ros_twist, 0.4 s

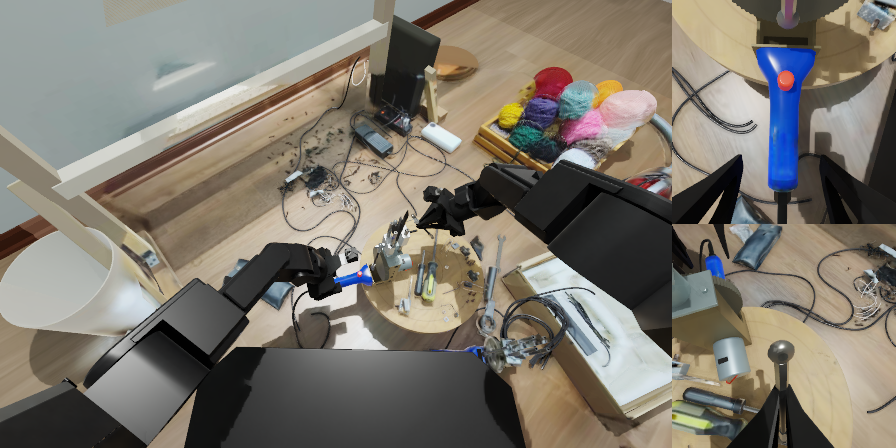R 592 -170 125, 1 66 -75, 100 -3 -1, 4. L 472 44 52, 12 -43 -89, -95 -30 1, 59. Base. Camera 218 28 768, 50 2 -87, 2 -100 -1

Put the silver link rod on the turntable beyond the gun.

right_twist: {linear: {x: 0.048, y: 0.033, z: -0.028}, angular: {x: -0.30, y: -0.01, z: -0.06}}
right_gripper: {position: 0.000}
left_twist: {linear: {x: -0.013, y: 0.035, z: 0.112}, angular: {x: -0.01, y: 0.02, z: 0.00}}
left_gripper: {position: 0.060}
cmd_vel: {linear: {x: 0.001, y: 0.000}, angular: {z: 0.009}}
